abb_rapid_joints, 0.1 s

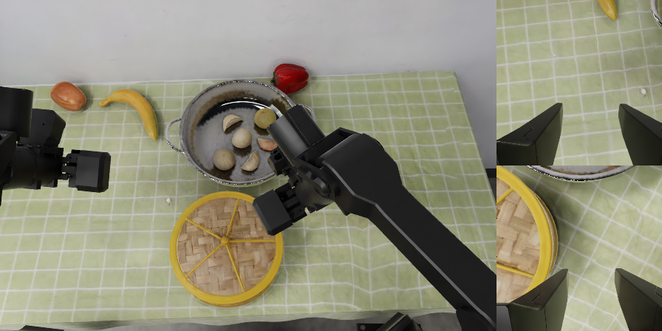R joints 34 84 78 -71 5 6, 250 -144 188, 23 6 -97, 46 -89 6, 32. L joints -8 76 74 -62 0 0, 305 255 216, 43 -6 -90, -13 -99 0, 39. Camera 26 -47 806, 42 0 -91, -2 -100 -1
T_ROB_R: MoveAbsJ [34.4,83.6,78.0,-71.4,4.7,5.9], vmax, fine, tool0;
T_ROB_R: g_MoveTo 31.5;
T_ROB_L: MoveAbsJ [-7.6,76.3,74.3,-62.3,0.3,0.0], vmax, fine, tool0;
T_ROB_L: g_MoveTo 39.0;

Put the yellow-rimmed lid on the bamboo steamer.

T_ROB_R: MoveAbsJ [23.8,79.2,75.5,-68.7,4.3,3.9], vmax, fine, tool0;
T_ROB_R: g_MoveTo 31.8;
T_ROB_L: g_MoveTo 40.0;
